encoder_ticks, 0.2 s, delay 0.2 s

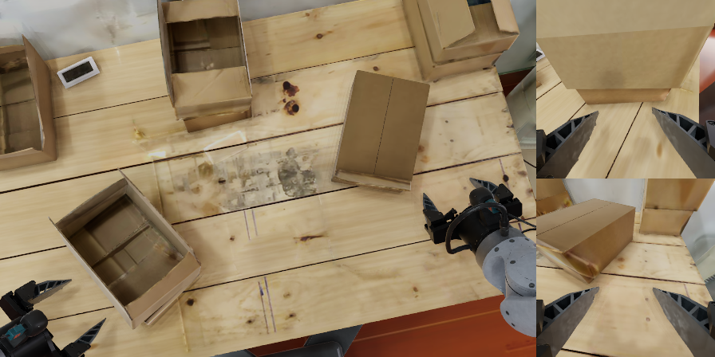R joints -61 -23 -12 -92 76 -27 -26, 322 -314 31, 74 8 -67, 11 -99 1, 78. L joints 116 -31 -71 -81 -25 -17 -36, 257 284 45, 41 -63 -65, -84 -54 -1, 78. Camera 147 19 1071, 23 -5 -97, -20 -98 0
1356,1786,1907,999,2914,1737,1750,78,3368,1693,1235,1131,1766,1851,1640,78

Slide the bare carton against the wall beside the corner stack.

1311,1676,1914,925,2887,1682,1473,78,3368,1693,1235,1131,1766,1851,1640,78
